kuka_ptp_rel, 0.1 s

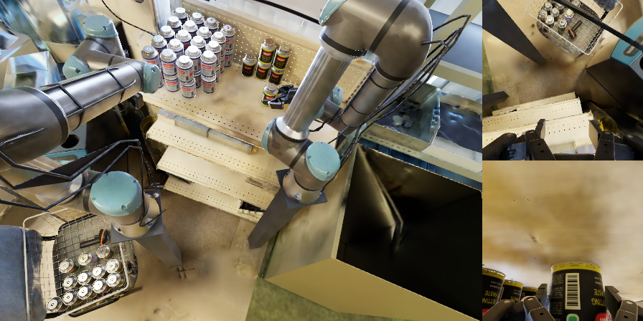R joints 39 -74 151 -151 -33 -108, 443 -291 31, 56 64 -53, -75 66 0, 73. L joints 67 -101 131 -120 -90 22, 378 284 127, 0 0 -100, 71 70 0, 60. Camera -298 107 876, 45 -20 -87, -22 -97 11

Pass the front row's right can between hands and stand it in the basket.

R: PTP_REL {A1 0.26, A2 -0.57, A3 -0.14, A4 0.85, A5 -0.05, A6 -0.21}
R: GRIP(42.1)
L: GRIP(59.8)
